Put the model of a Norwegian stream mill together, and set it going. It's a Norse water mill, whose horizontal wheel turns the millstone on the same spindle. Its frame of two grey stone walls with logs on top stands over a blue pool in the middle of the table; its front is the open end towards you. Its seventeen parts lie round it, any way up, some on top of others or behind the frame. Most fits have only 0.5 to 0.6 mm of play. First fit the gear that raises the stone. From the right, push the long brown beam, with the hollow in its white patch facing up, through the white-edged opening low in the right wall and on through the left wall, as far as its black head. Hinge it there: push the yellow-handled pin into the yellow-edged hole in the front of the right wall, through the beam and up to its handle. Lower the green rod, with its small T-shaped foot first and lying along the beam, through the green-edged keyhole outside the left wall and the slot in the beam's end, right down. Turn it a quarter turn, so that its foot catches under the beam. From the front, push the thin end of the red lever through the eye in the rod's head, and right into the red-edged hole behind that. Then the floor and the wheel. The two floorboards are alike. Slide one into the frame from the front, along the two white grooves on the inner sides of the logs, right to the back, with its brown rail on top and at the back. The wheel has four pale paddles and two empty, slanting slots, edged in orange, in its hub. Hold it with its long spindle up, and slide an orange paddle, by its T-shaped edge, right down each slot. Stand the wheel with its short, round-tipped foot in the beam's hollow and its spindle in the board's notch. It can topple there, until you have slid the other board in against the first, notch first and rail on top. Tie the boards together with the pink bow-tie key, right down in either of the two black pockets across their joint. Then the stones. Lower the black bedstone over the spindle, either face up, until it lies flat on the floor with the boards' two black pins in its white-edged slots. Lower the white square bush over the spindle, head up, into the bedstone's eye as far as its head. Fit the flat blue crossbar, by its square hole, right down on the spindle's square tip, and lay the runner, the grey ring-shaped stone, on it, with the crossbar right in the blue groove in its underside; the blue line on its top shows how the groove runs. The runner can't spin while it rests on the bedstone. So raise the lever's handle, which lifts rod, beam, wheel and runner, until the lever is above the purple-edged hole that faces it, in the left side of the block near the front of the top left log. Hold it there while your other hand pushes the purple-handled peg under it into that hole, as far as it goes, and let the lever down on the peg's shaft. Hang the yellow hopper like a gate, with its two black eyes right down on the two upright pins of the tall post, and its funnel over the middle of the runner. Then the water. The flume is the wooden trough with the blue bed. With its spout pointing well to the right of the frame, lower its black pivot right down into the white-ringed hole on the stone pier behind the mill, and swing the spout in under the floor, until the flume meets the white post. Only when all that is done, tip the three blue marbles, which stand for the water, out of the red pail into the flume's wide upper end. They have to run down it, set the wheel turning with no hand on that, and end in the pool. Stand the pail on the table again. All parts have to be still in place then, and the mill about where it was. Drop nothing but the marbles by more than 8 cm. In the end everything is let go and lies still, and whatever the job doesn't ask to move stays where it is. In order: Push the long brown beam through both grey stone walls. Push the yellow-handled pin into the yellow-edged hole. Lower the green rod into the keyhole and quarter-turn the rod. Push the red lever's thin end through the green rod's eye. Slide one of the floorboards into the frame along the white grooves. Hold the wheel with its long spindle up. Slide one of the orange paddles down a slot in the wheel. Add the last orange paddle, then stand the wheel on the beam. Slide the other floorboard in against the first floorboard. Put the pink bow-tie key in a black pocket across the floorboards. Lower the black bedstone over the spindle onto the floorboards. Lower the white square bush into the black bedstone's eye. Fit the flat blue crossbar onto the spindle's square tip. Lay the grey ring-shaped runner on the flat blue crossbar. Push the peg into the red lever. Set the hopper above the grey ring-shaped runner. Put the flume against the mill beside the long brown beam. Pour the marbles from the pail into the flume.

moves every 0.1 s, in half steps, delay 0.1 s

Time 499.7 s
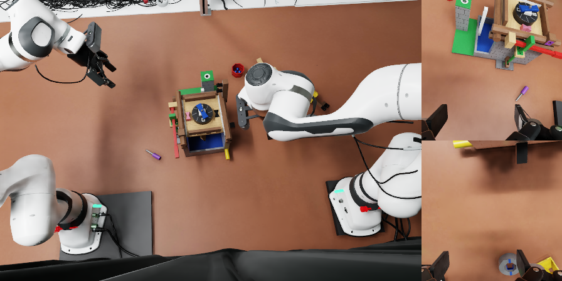C569 R553744356526597501493501600089e630622306 L411726393552584484517471406089e342629296

R571524518503514502500
R579530524503516502500
R564524521503512502500
R565524522500514503500
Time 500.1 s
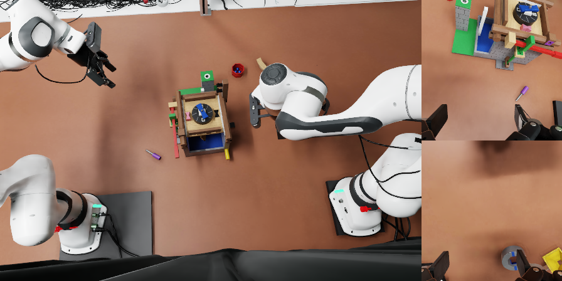C569 R564749358526597499500501600089e634621305 L411726393552584484517471406089e342629296

R566526525502514501500
R574532530502516501500
R560526525503512502500
R561528528503514502500
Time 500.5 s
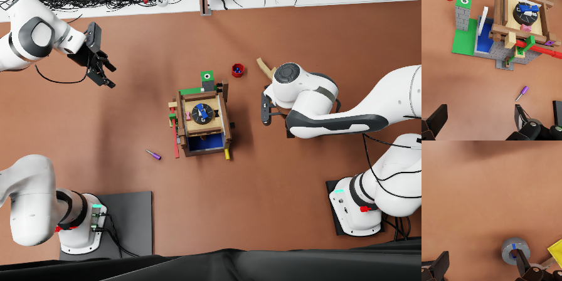C569 R574754360526596497507501600089e637621305 L411726393552584484517471406089e342629296

R563530532503514502500
R569536537502516501500
R557528533502514501500
R555532536502514501500
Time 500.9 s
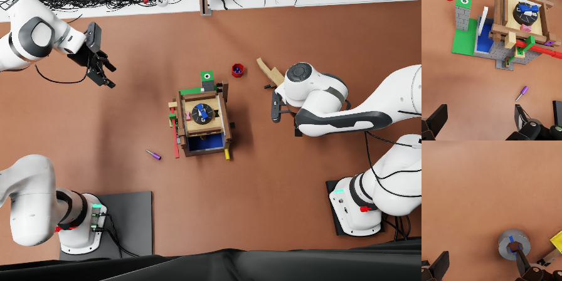C569 R584760364526597496513500599089e638621305 L411726393552584484517471406089e342629296

R556538542502512501500
R561548548501514498500
R552542541501512498500
R548548546500512497500
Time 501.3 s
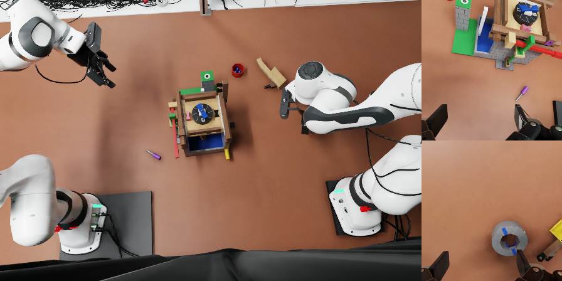C569 R593765368525597495520500598089e638621307 L411726393552584484517471406089e342629296

R540548548500510497500
R539548549500510497500
R537546548500508497500
R527532541
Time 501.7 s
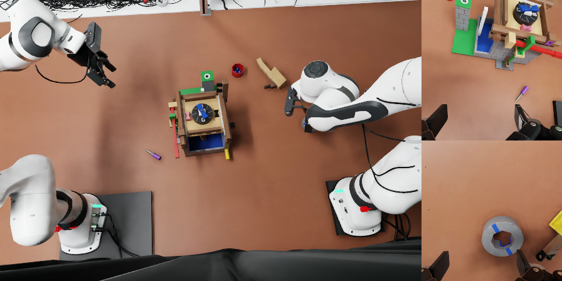C569 R599772372524597493526500596089e634622311 L411726393552584484517471406089e342629296

R520528538501504496500
R513524536
R511524537
R511524537501502496500
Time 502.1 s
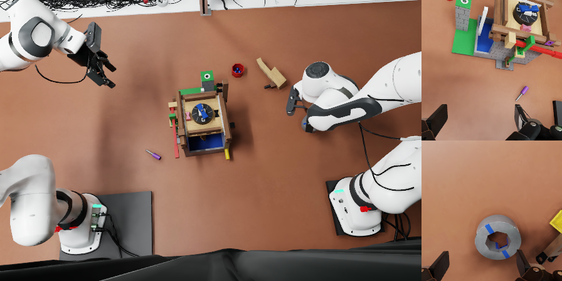C569 R601777373524597493529500596089e630623315 L411726393552584484517471406089e342629296

R512522535
R512520535501504496500
R512520535
R510518534
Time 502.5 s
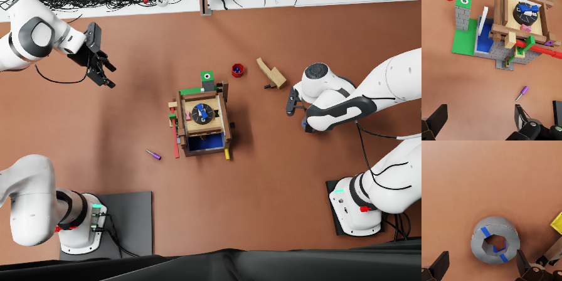C569 R602780374525597492530500596089e627624318 L411726393552584484517471406089e342629296

R510512531
R506508529
R505504528
R505502528
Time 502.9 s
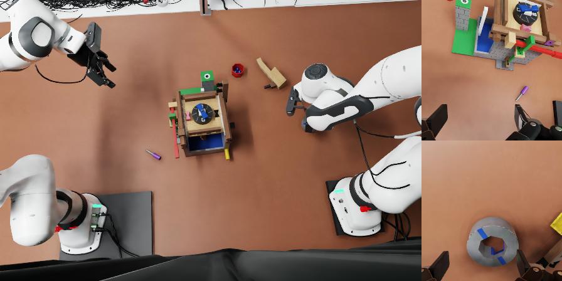C569 R603781375525596492530500595089e625624320 L411726393552584484517471406089e342629296

R503500527
R503500527
R504502522
R504502515
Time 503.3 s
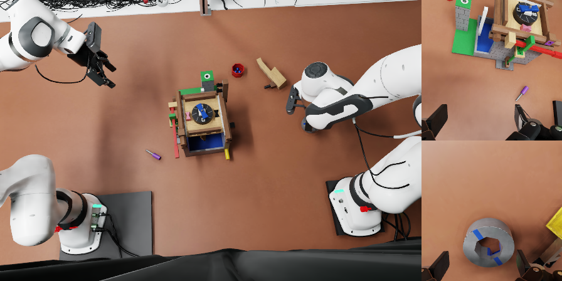C569 R603781377525596493531499595089e625624320 L411726393552584484517471406089e342629296

R503502507
hold
hold
R498498496
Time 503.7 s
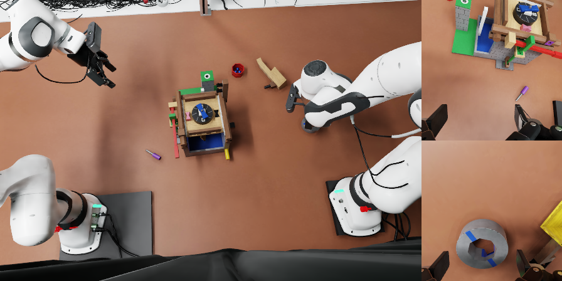C569 R604782379526596493531499595089e623625322 L411726393552584484517471406089e342629296

R498496496
R498496496
R499496494
R501496496
R501496496
R502496497
R502496497
R503502495499502502500
R505508493498504503500
R505514493
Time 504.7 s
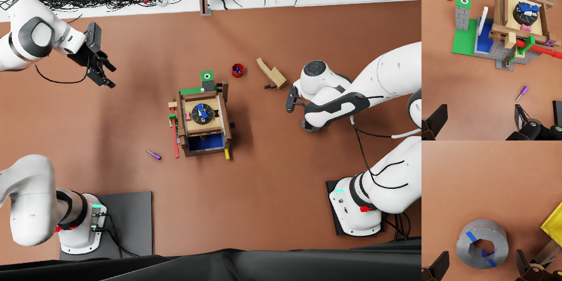C569 R604782379526596492531499595089e623625322 L411726393552584484517471406089e342629296

R506518492
R505520493
R503524495
R502528497
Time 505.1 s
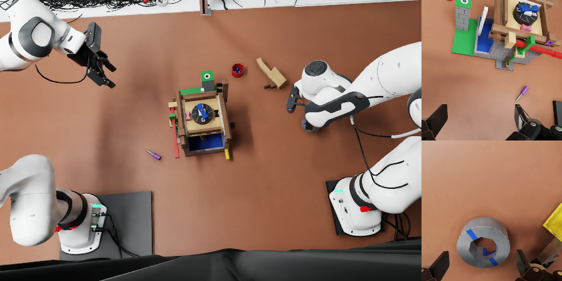C569 R605783378526596491532500595089e623625322 L411726393552584484517471406089e342629296

R501528498
R499526502
R499522502
R498518503
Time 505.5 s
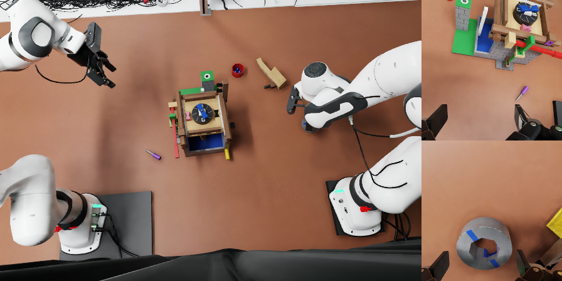C569 R605784377527596491532501595089e622626323 L411726393552584484517471406089e342629296

R496516502
R495514504
R495514504
R499512502
